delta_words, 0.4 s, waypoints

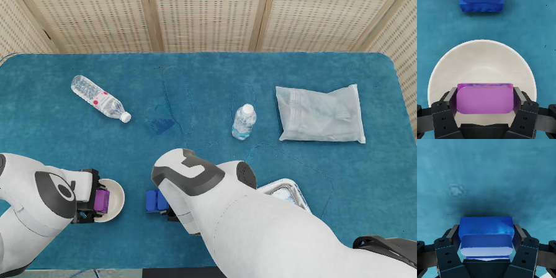R -114 852 139, -61 79 -2, 3 0 -100, 57. L -290 823 132, 27 96 0, 1 -1 -100, 58. Camera 877, 1 93 36, 100 -1 0

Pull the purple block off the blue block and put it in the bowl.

R right 0 tipaway 0 close 40 L right 5 down 1 away 3 ccw 1 tipright 1 close 40
